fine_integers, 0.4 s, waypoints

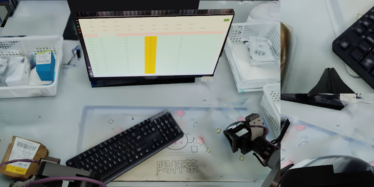R 287 -290 90, 82 42 -40, 44 -90 -3, 84. L 150 359 52, 72 -15 -68, -24 -97 -3, 0. Camera -119 77 883, 59 -2 -81, -3 -100 0
28715,-29001,9028,-23600,-5254,-15357,8350,15028,35916,5244,27938,-3546,12335,0

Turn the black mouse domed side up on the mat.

29052,-28819,10546,-23057,-5545,-16020,8228,15027,35918,5244,27944,-3520,12313,0
